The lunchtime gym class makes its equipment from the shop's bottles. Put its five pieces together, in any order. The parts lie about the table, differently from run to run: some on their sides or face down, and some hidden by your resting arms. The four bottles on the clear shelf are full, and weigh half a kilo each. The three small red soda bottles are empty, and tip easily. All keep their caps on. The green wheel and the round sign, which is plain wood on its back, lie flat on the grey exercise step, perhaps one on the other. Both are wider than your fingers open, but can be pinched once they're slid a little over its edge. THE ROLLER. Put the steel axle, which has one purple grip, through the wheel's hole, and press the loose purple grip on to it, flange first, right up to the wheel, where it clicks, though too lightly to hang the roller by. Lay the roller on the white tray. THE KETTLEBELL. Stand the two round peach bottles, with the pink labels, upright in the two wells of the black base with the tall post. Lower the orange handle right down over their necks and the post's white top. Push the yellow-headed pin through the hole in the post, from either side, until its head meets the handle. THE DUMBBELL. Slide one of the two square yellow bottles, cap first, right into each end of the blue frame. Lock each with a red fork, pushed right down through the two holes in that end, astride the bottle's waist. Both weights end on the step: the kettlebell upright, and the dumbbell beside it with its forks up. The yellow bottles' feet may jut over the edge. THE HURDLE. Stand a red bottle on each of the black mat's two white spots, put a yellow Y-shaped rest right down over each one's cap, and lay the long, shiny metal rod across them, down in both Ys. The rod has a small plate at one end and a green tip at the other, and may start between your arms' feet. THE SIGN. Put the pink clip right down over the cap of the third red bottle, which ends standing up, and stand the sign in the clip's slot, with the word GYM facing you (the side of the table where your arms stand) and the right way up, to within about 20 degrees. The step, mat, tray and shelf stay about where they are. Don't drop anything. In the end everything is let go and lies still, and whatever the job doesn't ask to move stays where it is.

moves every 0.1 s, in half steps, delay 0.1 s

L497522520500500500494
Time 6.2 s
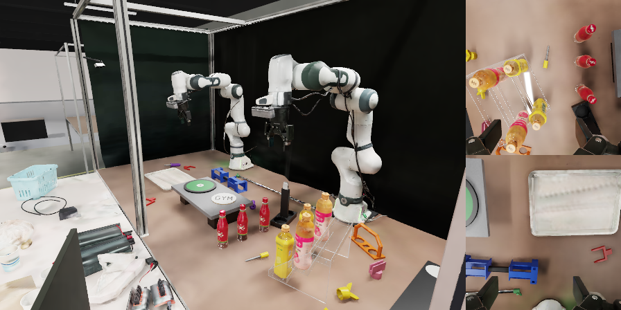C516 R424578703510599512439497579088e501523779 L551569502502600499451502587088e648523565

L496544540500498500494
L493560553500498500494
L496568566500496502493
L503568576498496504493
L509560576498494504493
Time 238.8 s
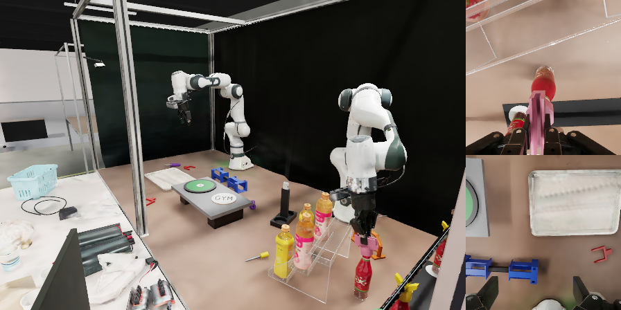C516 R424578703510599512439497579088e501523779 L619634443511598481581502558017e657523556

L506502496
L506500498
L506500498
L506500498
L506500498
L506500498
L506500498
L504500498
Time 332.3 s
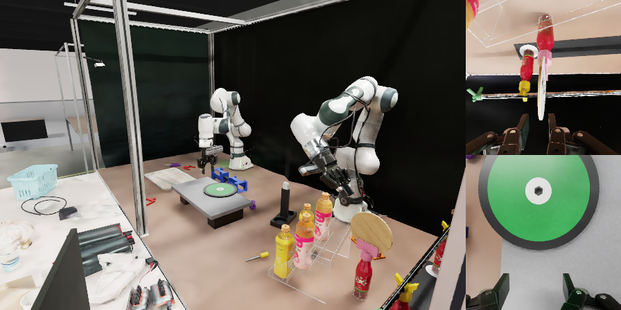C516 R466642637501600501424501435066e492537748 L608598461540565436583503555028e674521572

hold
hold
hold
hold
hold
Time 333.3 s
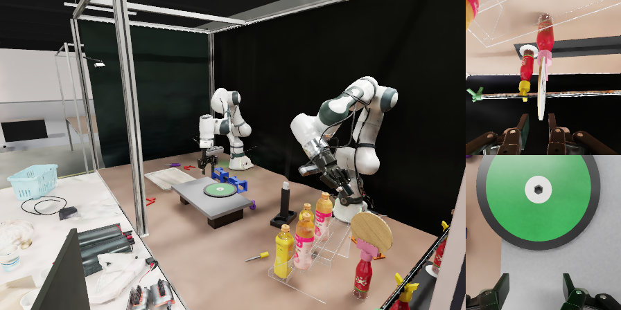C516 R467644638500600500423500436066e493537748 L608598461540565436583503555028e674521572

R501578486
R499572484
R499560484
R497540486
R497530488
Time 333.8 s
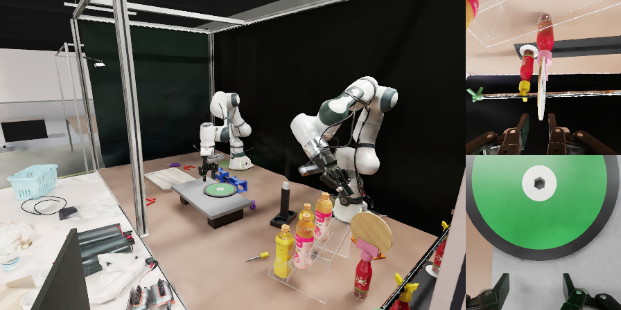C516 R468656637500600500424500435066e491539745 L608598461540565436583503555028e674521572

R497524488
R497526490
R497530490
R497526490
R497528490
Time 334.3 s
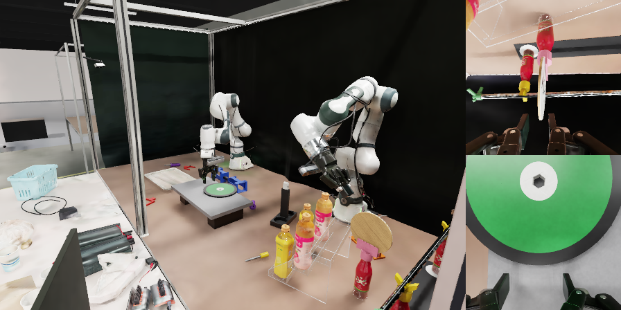C516 R468659637500600500424500435066e491541744 L608598461540565436583503555028e674521572

R497528490
R497528490
R497526490
R497522490
R497518490
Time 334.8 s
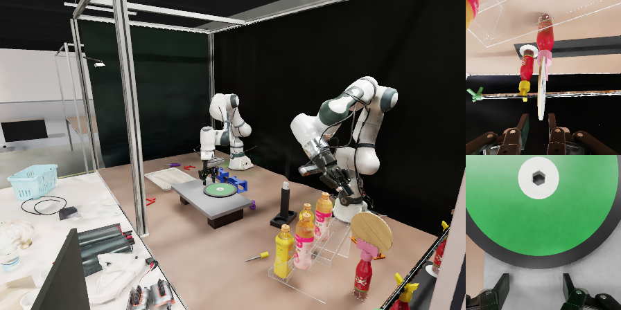C516 R468661637500600500424500435066e490541743 L608598461540565436583503555028e674521572

R495514490
R495512490
R497510490
R497508490
R497508490
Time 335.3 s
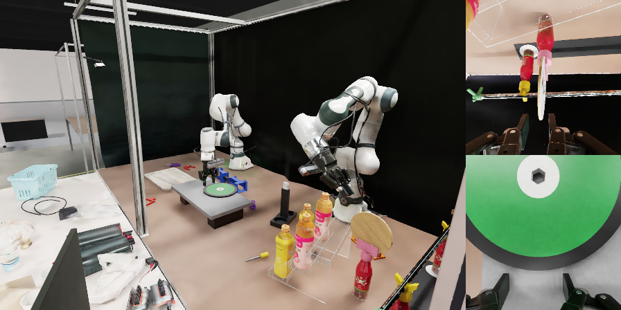C516 R468662637500600500424500435066e490542742 L608598461540565436583503555028e674521572

R497506490
R497506490
R499506490
R500506492
R500506494
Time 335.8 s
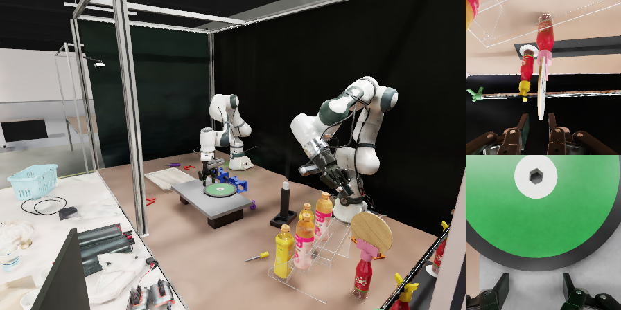C516 R467663636500600500424500435066e490542742 L608598461540565436583503555028e674521572

R500506496
R502506496
R502506496
R502506498
R502506498
R502506498
R502506498
R502506498
R502506498
R502506498
R502500500
R502494500
R504494498
R508494496
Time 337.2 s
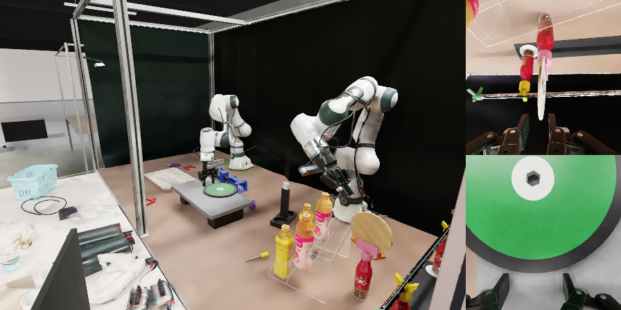C516 R467663636500600500424500435066e490543741 L608598461540565436583503555028e674521572

R510494493
R513494491
R515494491
R515494491
R515494491
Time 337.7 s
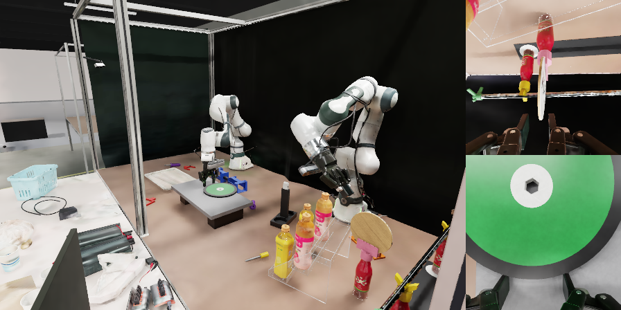C516 R468663634500600499424499435066e490544740 L608598461540565436583503555028e674521572

R515494491
R515494489
R517494487
R513494491
R512494493
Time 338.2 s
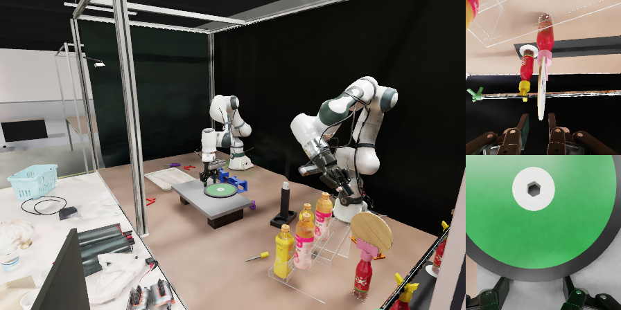C516 R470663632499600500424499435066e490544739 L608598461540565436583503555028e674521572

R510494497
R508494500
R506488502
R504482504
R504472504
R502460506
R502440506
R502420508
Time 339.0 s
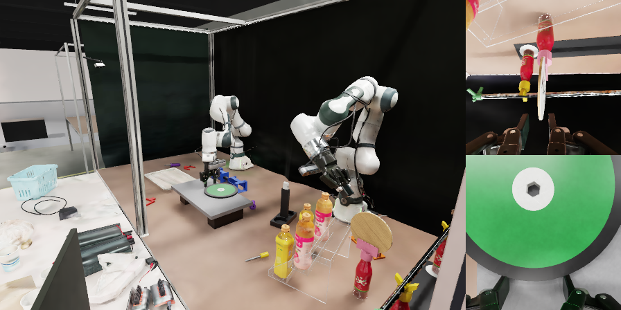C516 R470662631499600500424500435066e490544739 L608598461540565436583503555028e674521572

R503386514
R501360520
R503382522
R507418524
R511456521500498494500
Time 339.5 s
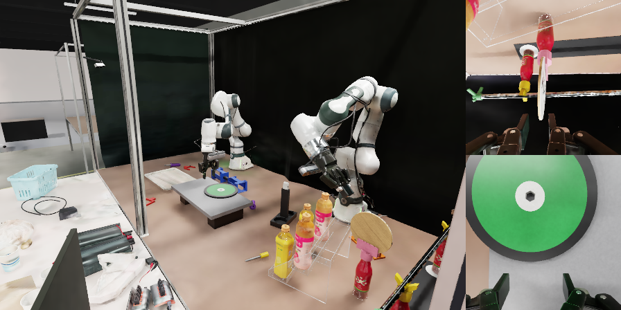C516 R468646630497600500424498435066e492541742 L608598461540565436583503555028e674521572

R513480519502498492500
R513488519502498492500
R513486519500498492500
R513486517500498492500
R513486517500498492500
R513486517500498492500
R513486517500498492500
R513486517500498492500
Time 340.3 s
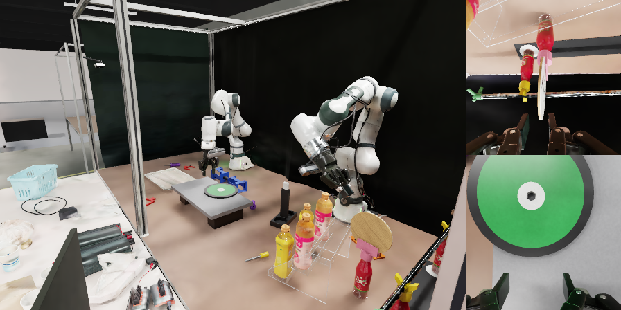C516 R468644631497600500424498435066e493540744 L608598461540565436583503555028e674521572

R511486517500496494500
R507488518
R505488516
R505490514
R505492512
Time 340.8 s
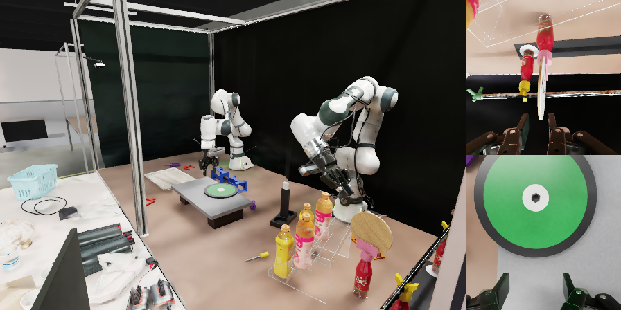C516 R469643632500600500424500435066e493539745 L608598461540565436583503555028e674521572

R505494510
R503494510
R503494510
R502494508
R500494508
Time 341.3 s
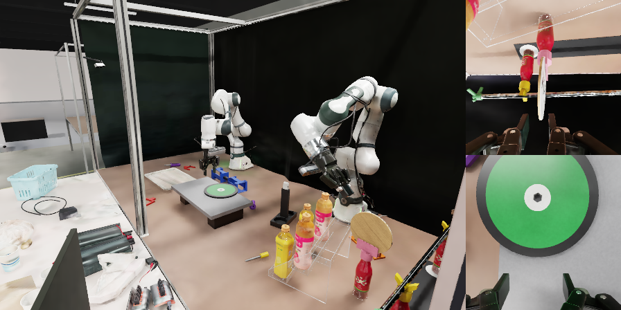C516 R469643632500600500424500435066e493539745 L608598461540565436583503555028e674521572

R500494506
R500494506
R502496506
R502496506
R502496506
R502494506
R502494506
R500494506
R500496504
R500496504
R500498504
R500498504
R500498504
R500498504
R500496502
R500496502
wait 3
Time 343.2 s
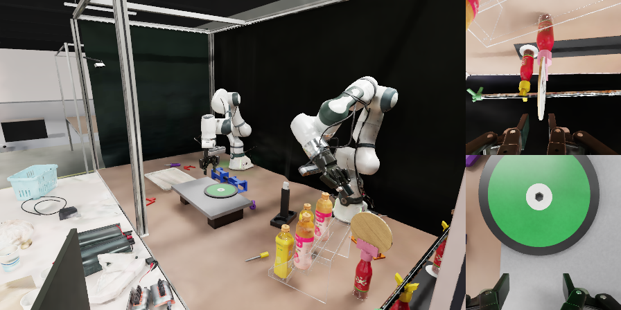C516 R470642633500600500425500434066e493538746 L608598461540565436583503555028e674521572

hold
R488502529500504500500
R475506556498508500500
R463508578498512502500
R468504564496510502500
R468504568496510504495
R468504570494512504495
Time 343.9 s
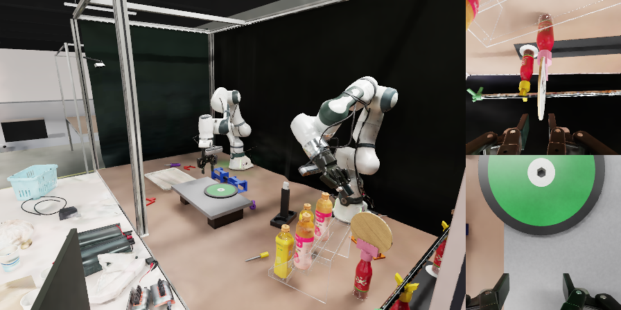C516 R465643642500600501421501438066e494534752 L608598461540565436583503555028e674521572

R465506578494514504500
R472504560494512502500
R468504564494512504500
R466502566492514504500
R460504575492516504500
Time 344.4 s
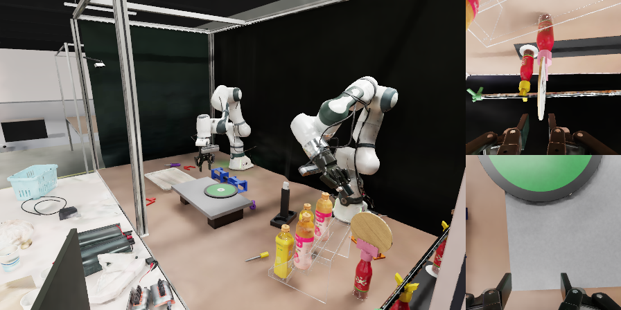C516 R459645656500600499417499445061e496529760 L608598461540565436583503555028e674521572

R469502558492512504500
R468500560492514504500
R468500562492516504500
R462502572492520504500
R469500556492516504500
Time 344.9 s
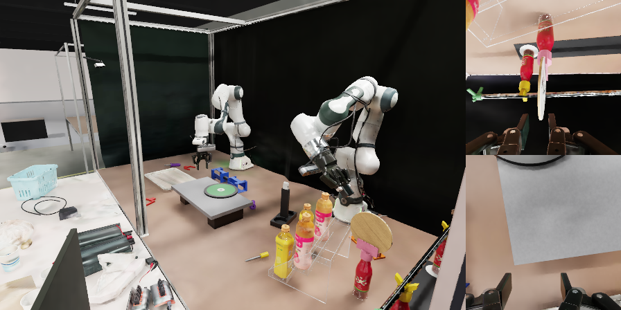C516 R453647669498600497411497454061e500526768 L608598461540565436583503555028e674521572

R467498558492518504500
R468498560490520503500
R462498568490524503500
R469496554492520504500
R467496556490522505495
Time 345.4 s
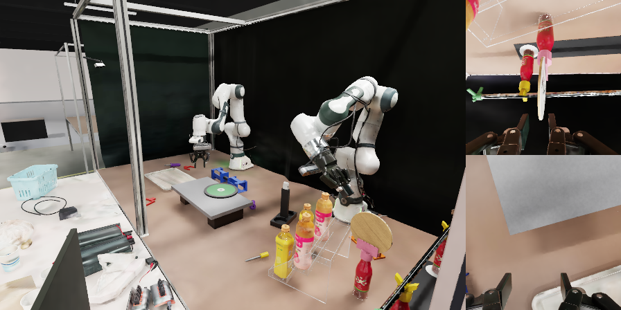C516 R447649682497600494406496466061e503523774 L608598461540565436583503555028e674521572

R467496558488524505495
R462496568488530505495
R469494552490524505500
R467494554490526505500
R465494556488530505500
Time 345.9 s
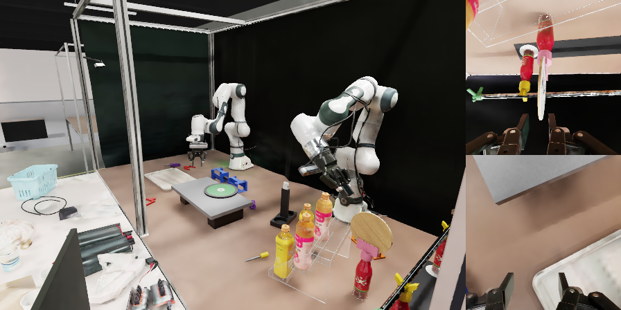C516 R441651696495599491402494480056e506522780 L608598461540565436583503555028e674521572

R464494560488532503500
R458496571488536503500
R456494573486540503500
R460494565488536503500
R462494566486538503495
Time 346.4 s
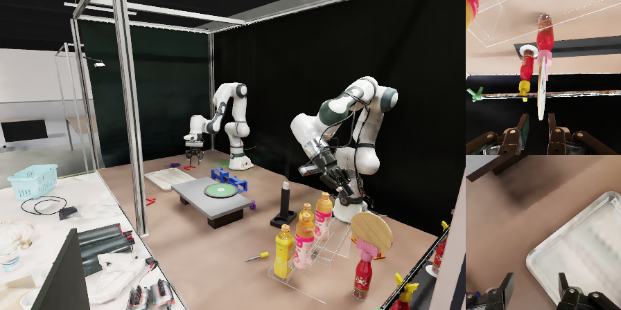C516 R434652710493599486400493500056e509521786 L608598461540565436583503555028e674521572

R460492567486540503495
R463492558486536503500
R462492562486536501500
R460492565486538501500
R459492559488534501500
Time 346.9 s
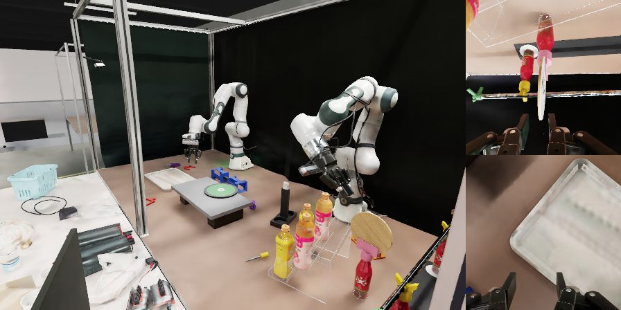C516 R428654724491598481403495524051e511520790 L608598461540565436583503555028e674521572

R456492563488534501500
R454492567486534501500
R456492563486532501500
R454492567486530501500
R452492569486530501500
